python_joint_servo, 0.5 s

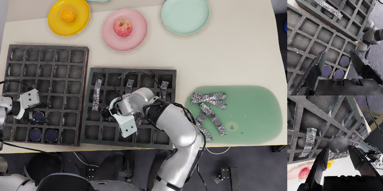R joints -96 -44 77 10 -34 -53 25, 267 33 107, 1 55 -83, -51 72 47, 47. L joints -76 85 -73 27 -41 17 -87, 264 261 108, -1 -52 -85, -89 -39 25, 57. Camera 147 -203 867, 22 16 -96, 2 -99 -16
right.servo_j([-1.681, -0.761, 1.345, 0.173, -0.602, -0.916, 0.437])
right.gripper.move(0.047)
left.servo_j([-1.327, 1.485, -1.271, 0.474, -0.715, 0.298, -1.517])
left.gripper.move(0.057)

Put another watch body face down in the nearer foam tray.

right.servo_j([-1.829, -0.552, 1.451, 0.268, -0.521, -0.912, 0.680])
right.gripper.move(0.037)
left.servo_j([-1.365, 1.469, -1.354, 0.600, -0.489, 0.349, -1.488])
left.gripper.move(0.058)
